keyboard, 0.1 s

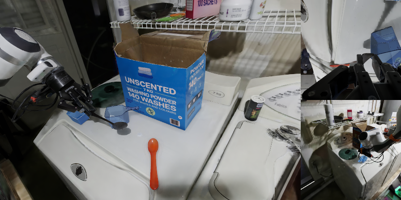R -245 344 454, 61 74 -28, 44 -2 90, 17. Camera 439, -5 57 82, 100 9 0

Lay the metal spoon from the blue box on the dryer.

> d1 f7 w1 x17
